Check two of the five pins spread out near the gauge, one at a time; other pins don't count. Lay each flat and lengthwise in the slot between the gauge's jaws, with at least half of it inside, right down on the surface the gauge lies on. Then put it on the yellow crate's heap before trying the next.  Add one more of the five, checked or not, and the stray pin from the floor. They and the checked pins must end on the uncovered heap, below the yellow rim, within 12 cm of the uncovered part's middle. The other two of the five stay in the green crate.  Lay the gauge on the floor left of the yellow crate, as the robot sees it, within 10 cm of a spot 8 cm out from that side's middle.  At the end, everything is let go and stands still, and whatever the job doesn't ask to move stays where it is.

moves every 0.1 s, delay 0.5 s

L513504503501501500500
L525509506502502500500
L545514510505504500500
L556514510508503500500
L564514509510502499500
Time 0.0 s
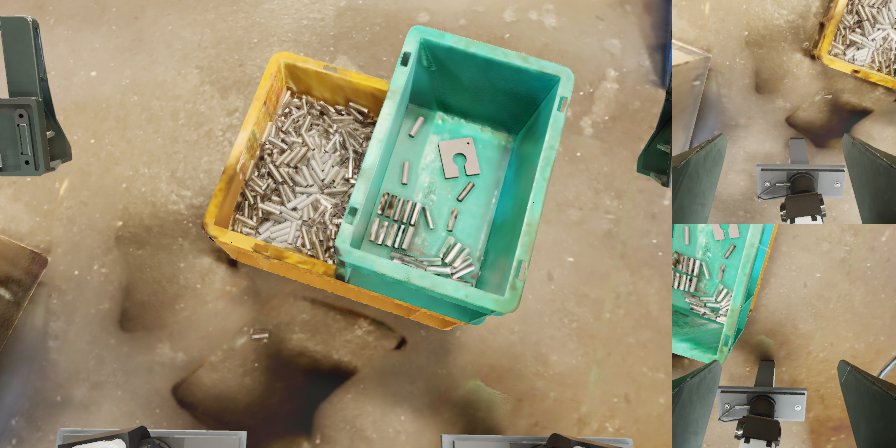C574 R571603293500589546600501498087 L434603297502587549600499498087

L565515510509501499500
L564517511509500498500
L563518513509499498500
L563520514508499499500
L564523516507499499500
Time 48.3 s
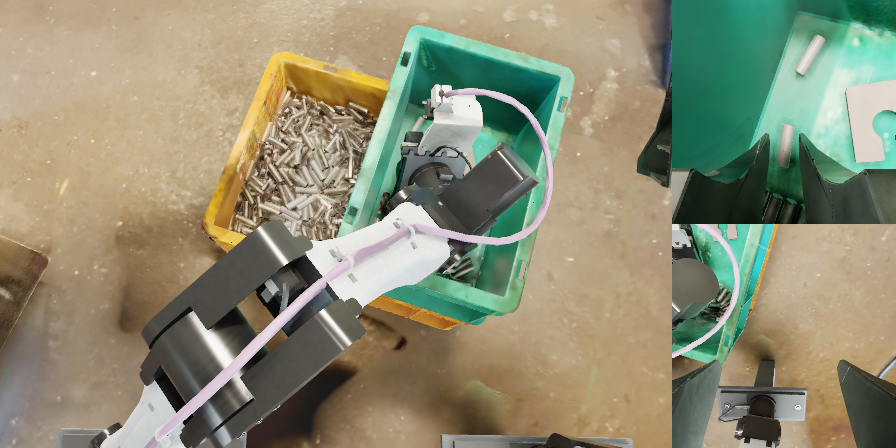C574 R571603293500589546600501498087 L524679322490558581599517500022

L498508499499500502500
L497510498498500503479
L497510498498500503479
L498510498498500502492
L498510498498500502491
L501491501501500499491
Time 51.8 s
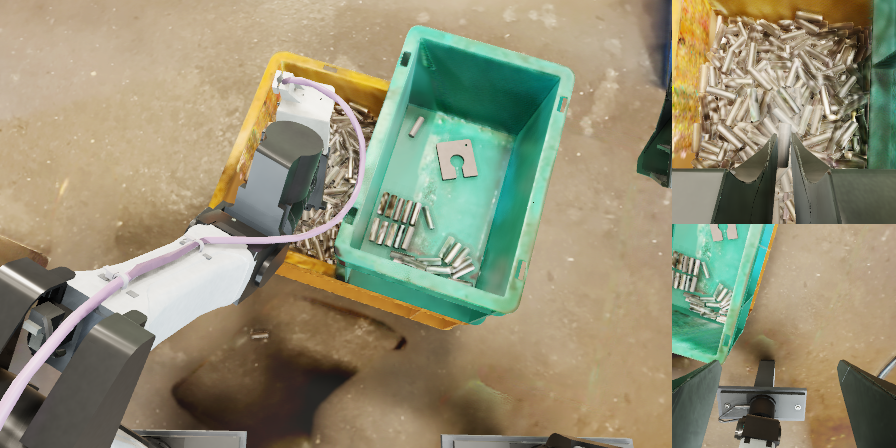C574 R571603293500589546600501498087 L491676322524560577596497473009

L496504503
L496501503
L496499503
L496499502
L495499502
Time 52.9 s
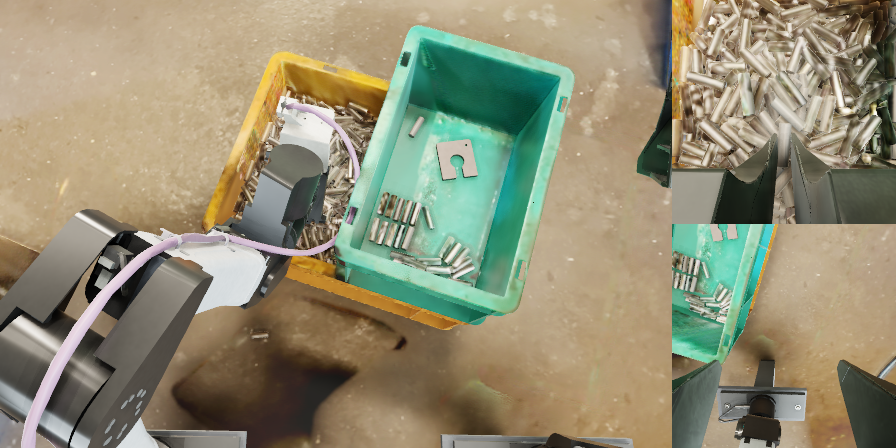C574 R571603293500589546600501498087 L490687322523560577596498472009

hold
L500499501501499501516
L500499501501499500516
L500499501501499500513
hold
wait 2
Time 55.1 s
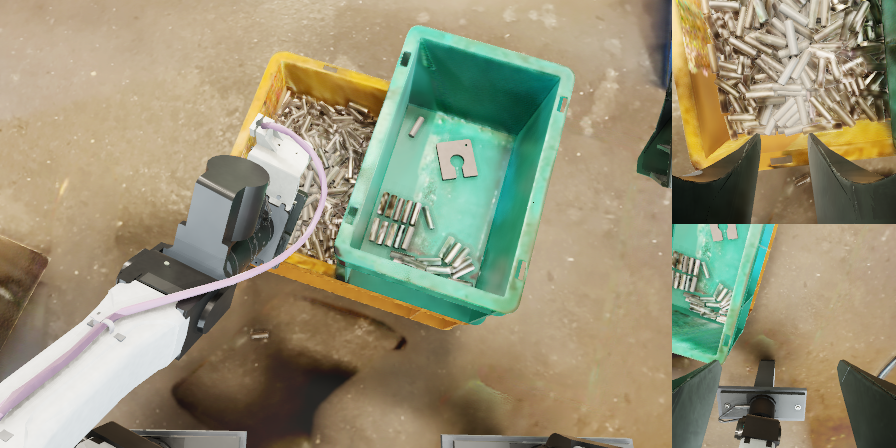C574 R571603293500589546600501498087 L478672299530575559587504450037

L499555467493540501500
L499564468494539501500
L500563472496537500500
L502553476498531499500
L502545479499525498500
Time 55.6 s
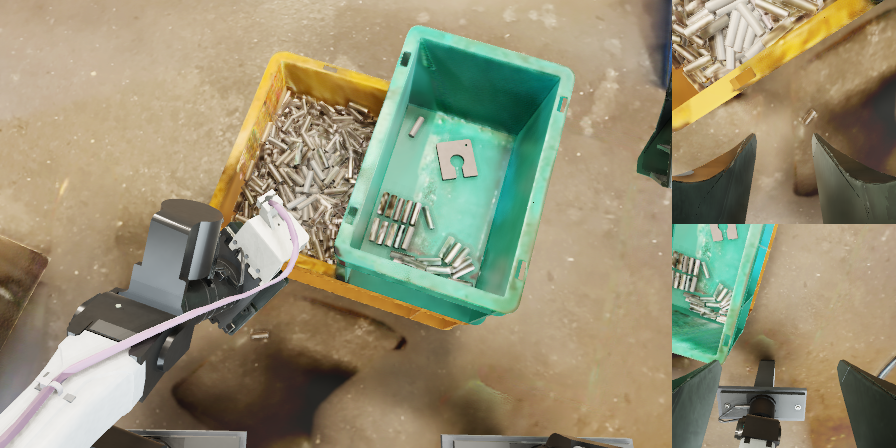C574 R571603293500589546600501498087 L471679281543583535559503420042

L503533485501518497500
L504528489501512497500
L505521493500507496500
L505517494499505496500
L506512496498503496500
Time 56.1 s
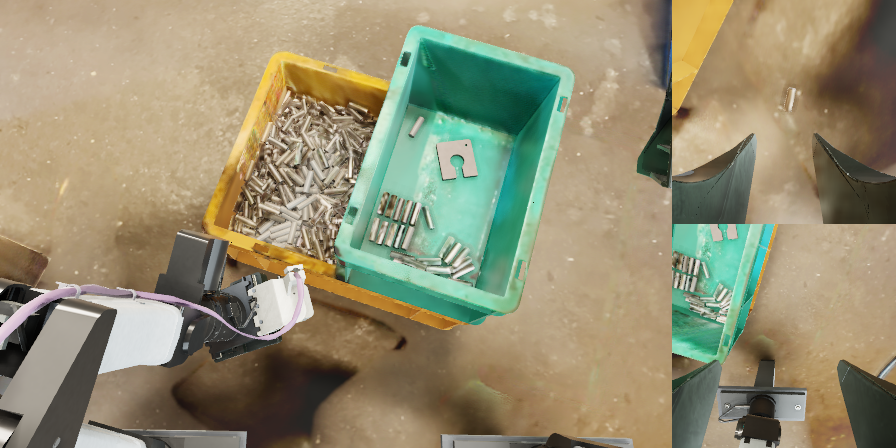C574 R571603293500589546600501498087 L468706270546588508522497402042

L507509499499502496500
L508505502500501495500
L508501504500501495500
L508498504500501495500
L508498505500501495500
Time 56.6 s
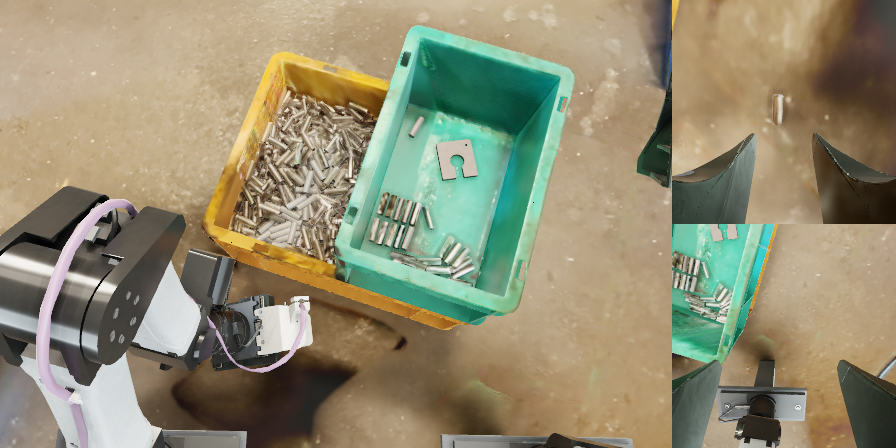C574 R571603293500589546600501498087 L467718267546589503510499400042

L508498505500501495500
L508498505500501495500
L507498503500501496500
L504499500
L502499499
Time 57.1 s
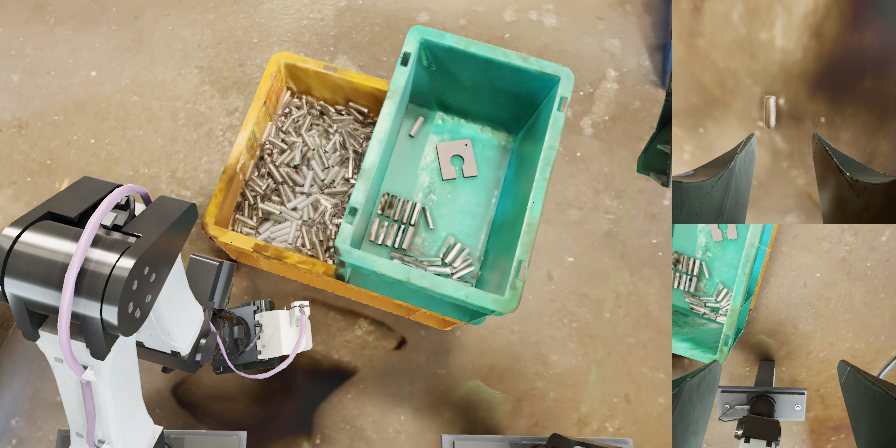C574 R571603293500589546600501498087 L466720266546589503509498400042

hold
hold
hold
hold
L500502504
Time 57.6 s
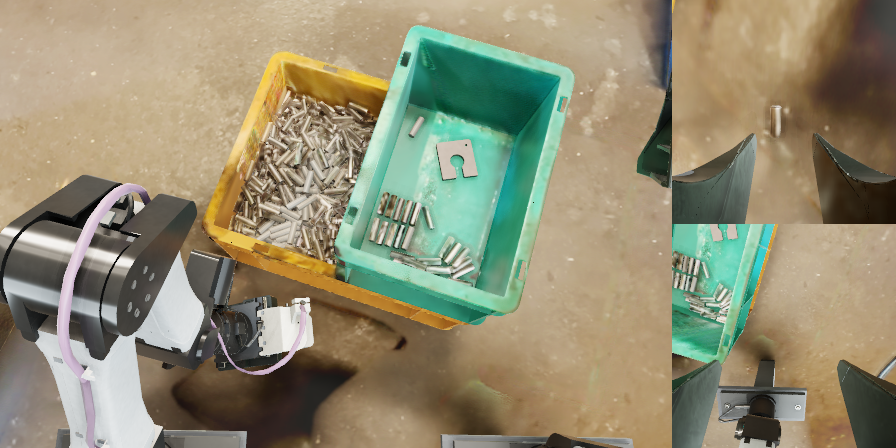C574 R571603293500589546600501498087 L468720267549587503508498400042

L501503507
L501507506
L500511502
L500514499
L500514500
L500513501
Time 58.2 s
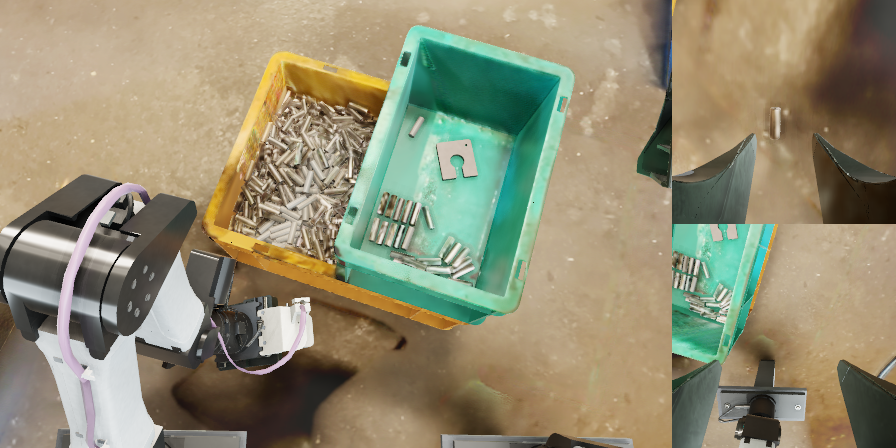C574 R571603293500589546600501498087 L469720267550587502508498400042

L500512500
L500508500
L500504500
hold
hold
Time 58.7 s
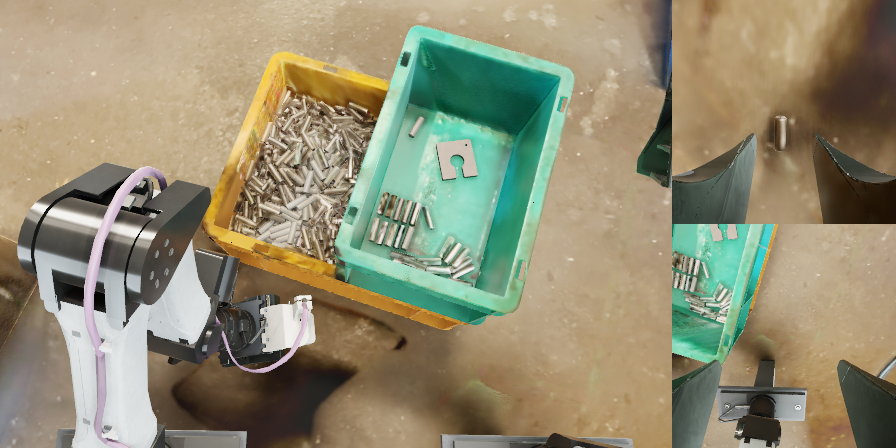C574 R571603293500589546600501498087 L469724268550587502508498400042

hold
hold
hold
hold
L499502496499500501500
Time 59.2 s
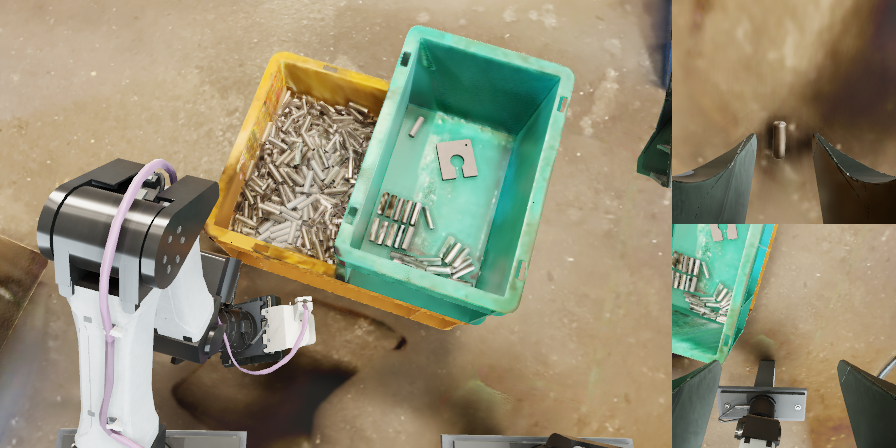C574 R571603293500589546600501498087 L469727268550587502508497400042

L498504492497500501500
L497505491497500502460
L497506489496500502460
L496505488495500502479
L500500500500500500500
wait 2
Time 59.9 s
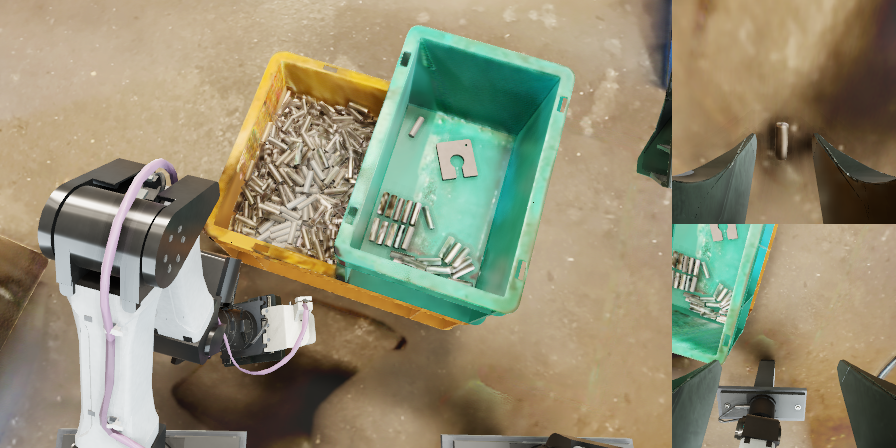C574 R571603293500589546600501498087 L469727269550587503508498400032

L500500499500500500514
L500500499500500500492
L500500499500500500490
L499500499500500501492
L499500499499500501492
L499500499500500501492
hold
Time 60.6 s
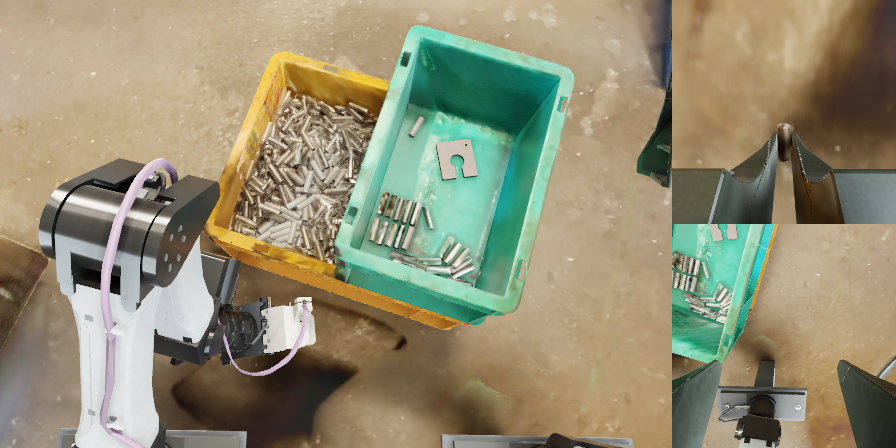C574 R571603293500589546600501498087 L469727268551586502508497400010

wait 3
L499491500
L499481500
L500464505
L503452509503500498492
L505437512504499497492
L506427513505499497492
L508420521507496495492
L509418530507492495492
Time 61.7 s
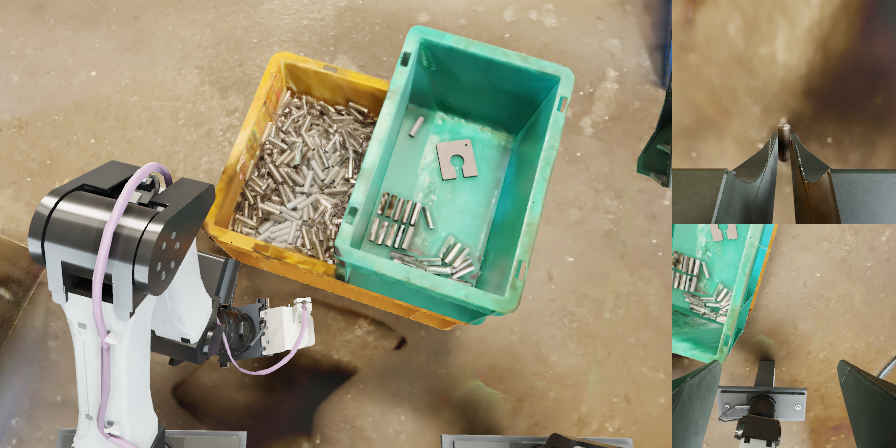C574 R571603293500589546600501498087 L468724266548587499509495401009

L511418540507488494492
L512416546507485494492
L513421550506481494492
L513425554505479495492
L514442559503477497492
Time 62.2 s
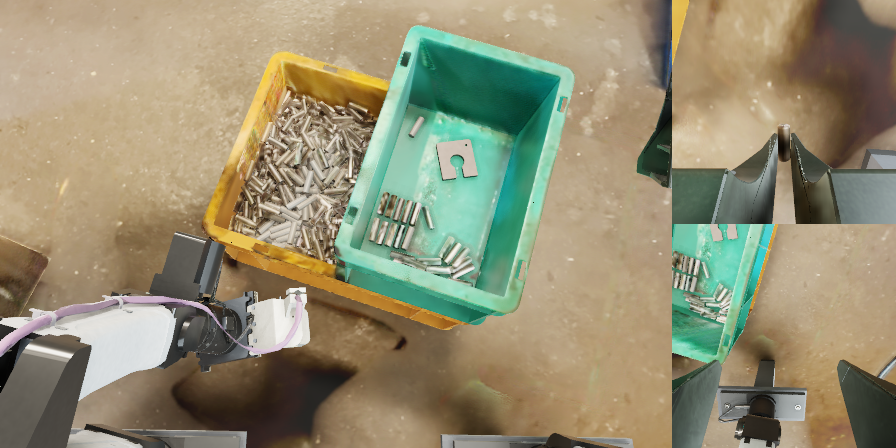C574 R571603293500589546600501498087 L468698264547588496510491401009

L516457563502475498492
L517486565499473501492
L519504568498472502492
L519522567498471502492
L517532564498471502492
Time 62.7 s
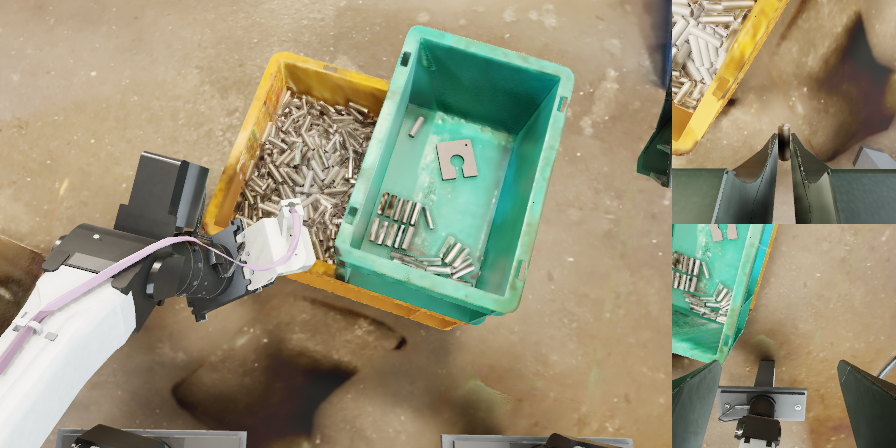C574 R571603293500589546600501498087 L472667282550586511528496404009

L513535551498474502492
L511533541499477501492
L508527530500482500492
L507523523501487500492
L505518515501492500492
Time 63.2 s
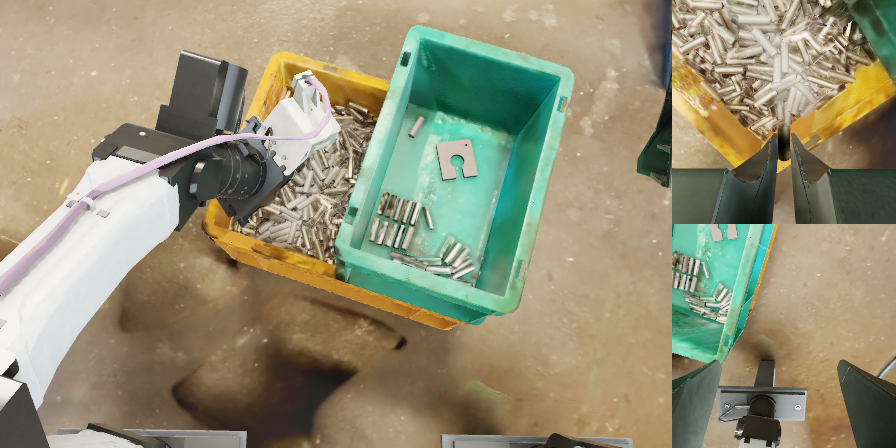C574 R571603293500589546600501498087 L480667310542587527557498418009

L506514511502495499492
L506510508502497499492
L505510504
L503509500
L503507499
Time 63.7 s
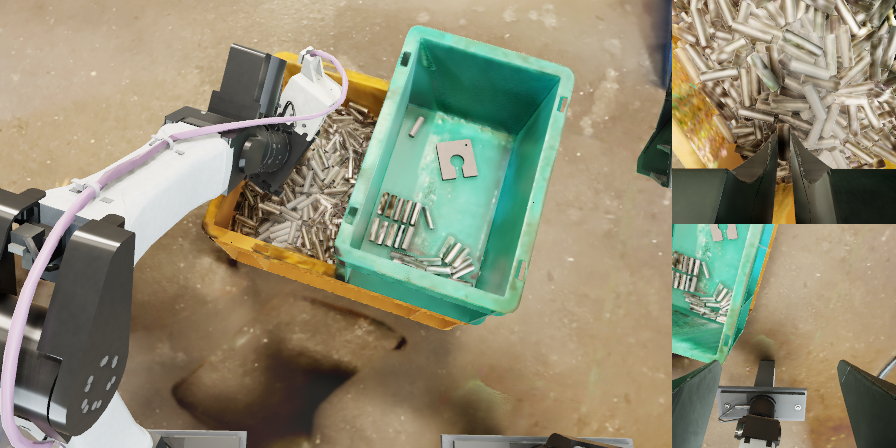C574 R571603293500589546600501498087 L482683322532589534575498433009

L503504498
L503503499
L503503499
L503503499
L502503498
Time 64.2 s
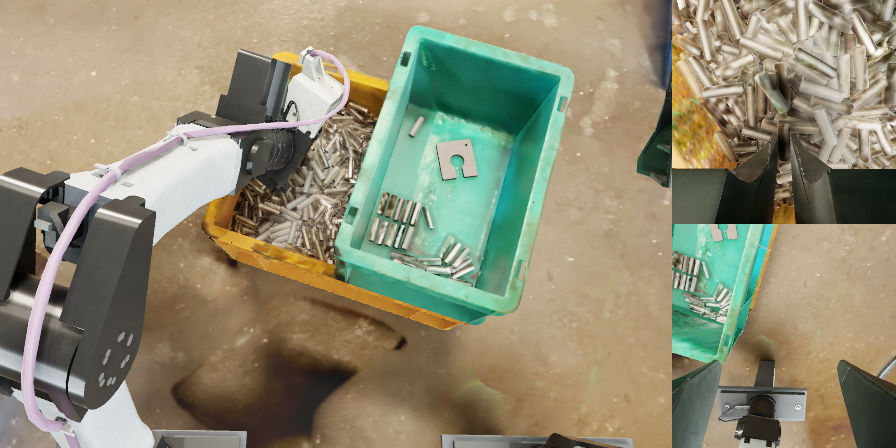C574 R571603293500589546600501498087 L483687324531588537577499436009

L501502499
hold
hold
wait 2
L500501499500500500521
L500501499500500500521
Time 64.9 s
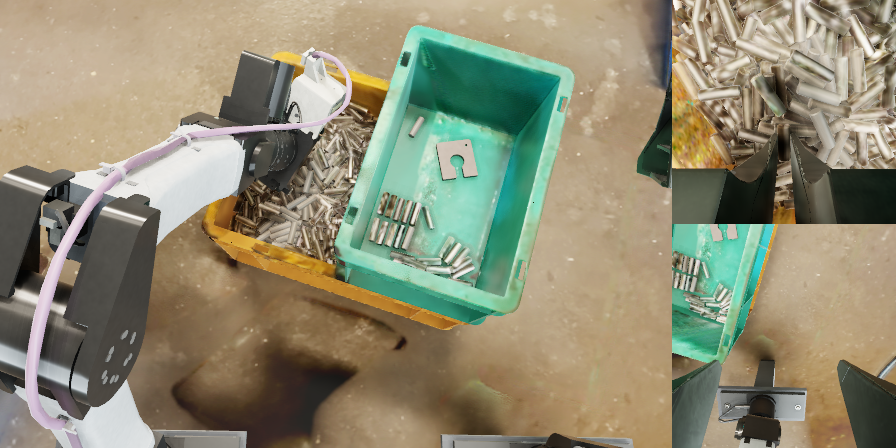C574 R571603293500589546600501498087 L483687324531588536577499436009

L500501499499500500516
hold
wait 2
L500489501
L500479501
L504459505
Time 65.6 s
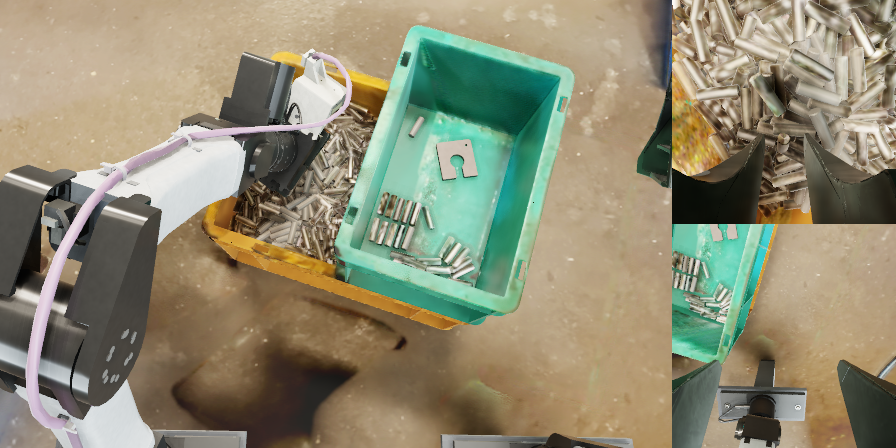C574 R571603293500589546600501498087 L483688324531588536577499436029

L508439513506499498500
L520414521510496495500
L528399524512492494500
L534395523512489493500
L535397520511487492500
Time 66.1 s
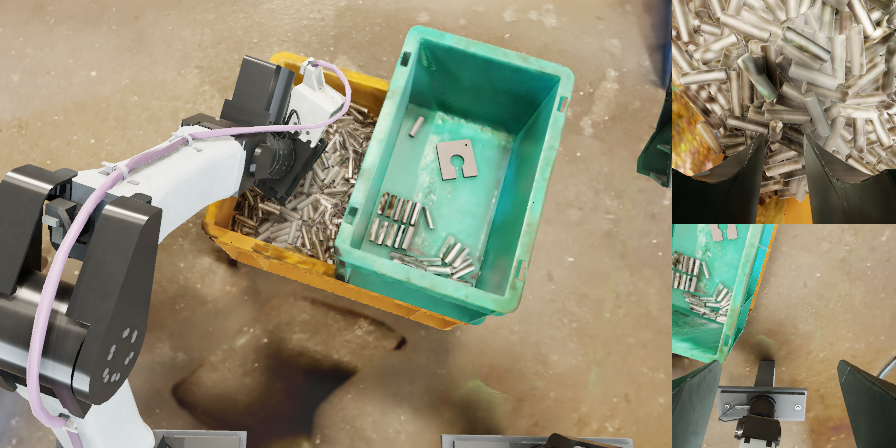C574 R571603293500589546600501498087 L482689320529591530577496436029

L540403515510484492500
L545406512510482492500
L555422508511480492500
L561442507510478493500
L559479503507477495500
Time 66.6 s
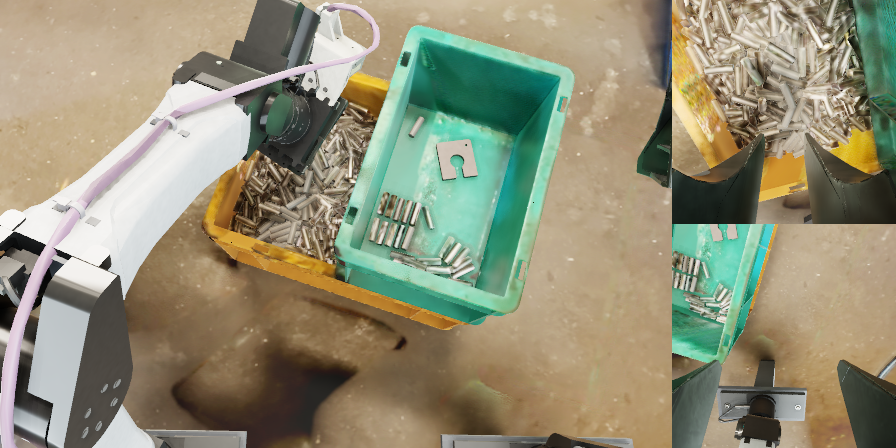C574 R571603293500589546600501498087 L490663322529591532580495440029

L556503504507476497500
L546526507508476497500
L540538512511475497500
L525554512511476500500
L513572510509476504500
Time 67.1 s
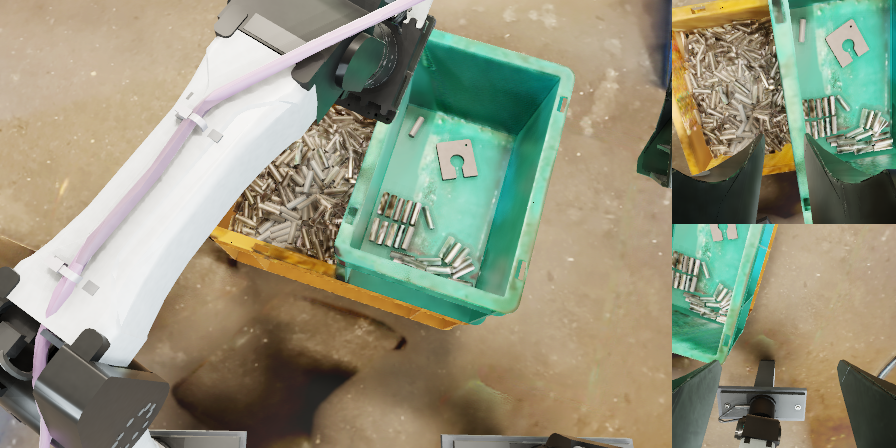C574 R571603293500589546600501498087 L513633322530584546589494454029

L505573509507479506500
L501564508506481507500
L499545508506485505500
L499532508507488504500
L497523506505492502500
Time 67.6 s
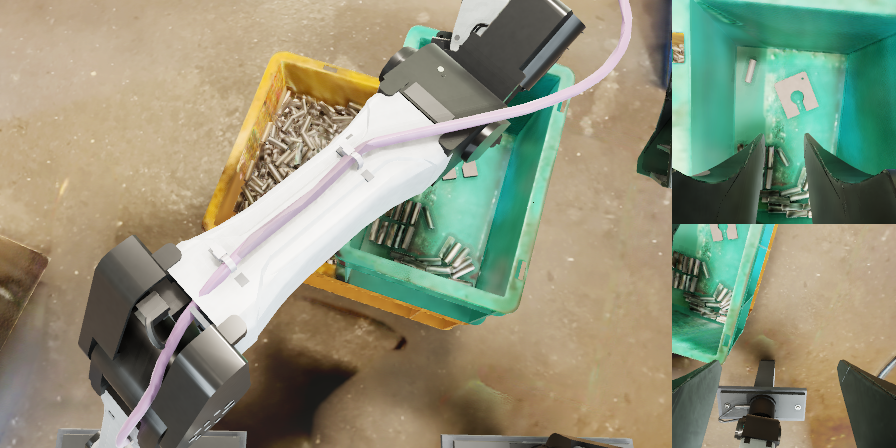C574 R571603293500589546600501498087 L536647323521577561597493476029

L495520504504494502500
L494518503502496502500
L494516502502497502500
L495511502501498502500
L495506501501498502500
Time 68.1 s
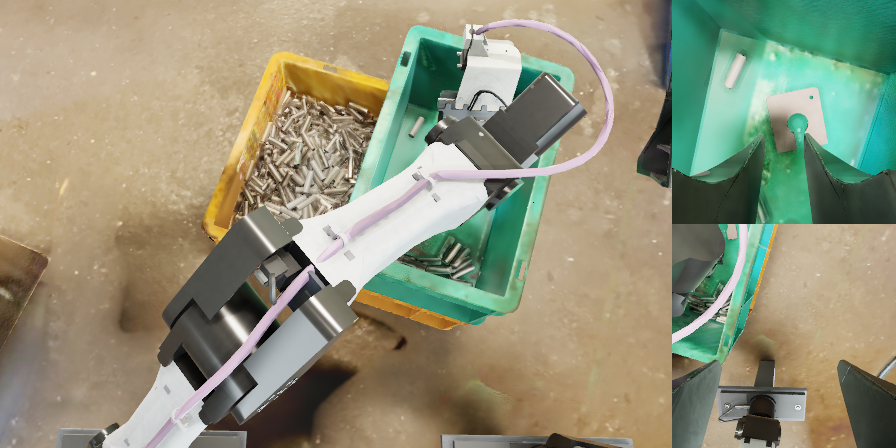C574 R571603293500589546600501498087 L539671325506574567600499492029

L496503502
L496502502
L496502502
L496502502
L496502501
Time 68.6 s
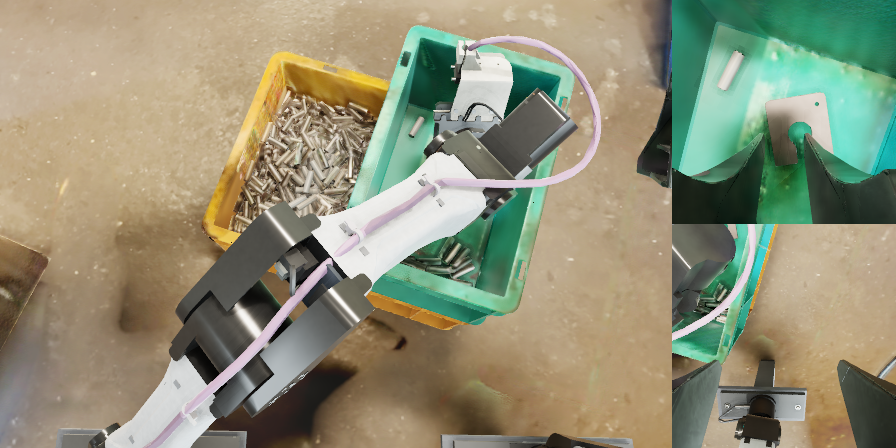C574 R571603293500589546600501498087 L539677325504573568600499495029

L497502501
L498501501
hold
hold
hold
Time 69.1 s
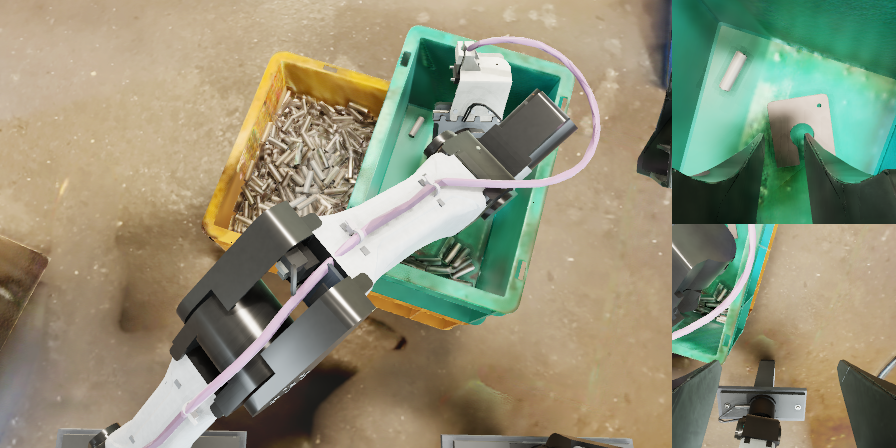C574 R571603293500589546600501498087 L538677325503572569600500496029

L500503500500501500500
L500505500
L499508500
L499509499
L499509499
L499508499
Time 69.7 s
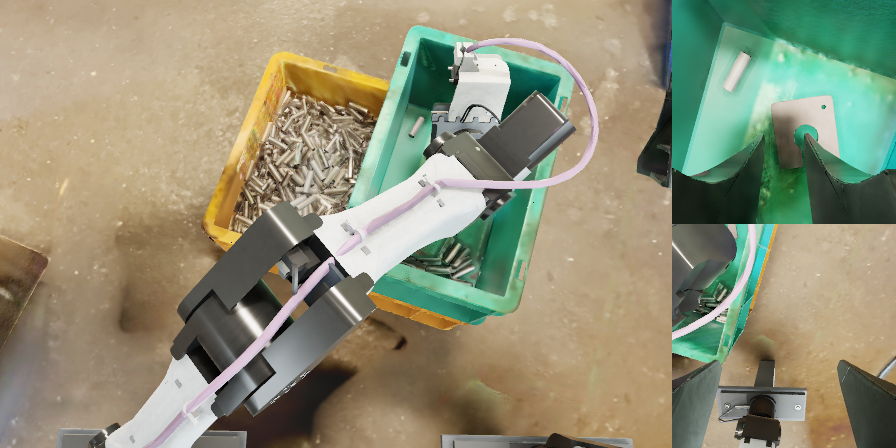C574 R571603293500589546600501498087 L538677326502572569600501497029

L500505500
L500502500
hold
hold
hold
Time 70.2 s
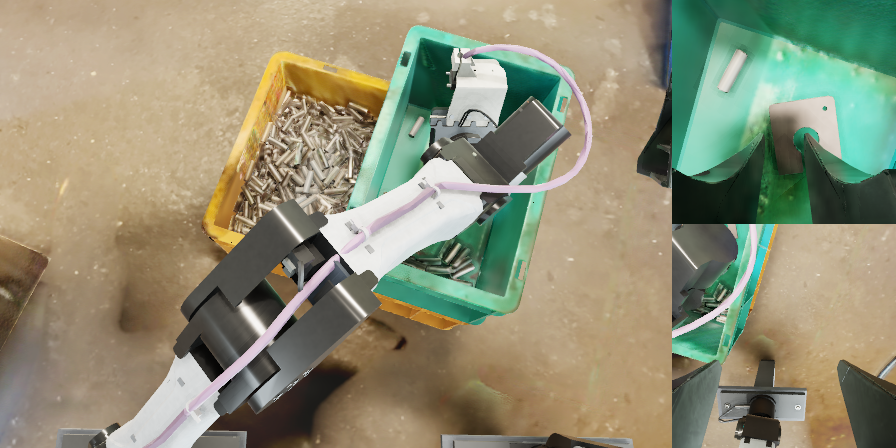C574 R571603293500589546600501498087 L538680326502572570600500497029

L499504499
L499509499499501501500
L497511498498501502471
L496513497497501503471
L496514495496502504484
L496514495496502503484
L499495498499502500484
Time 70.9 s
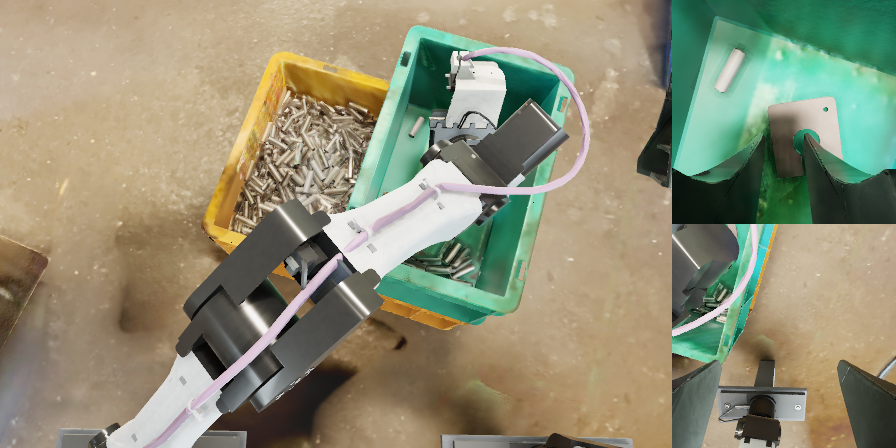C574 R571603293500589546600501498087 L538681326502572570600500497029

L503475501502502497490
L503469501503502496490
L504463502503502495490
L506454504503501496490
L508445506502501496490
L505420508504506491490
L502399510506510485490
L493384506506515483490
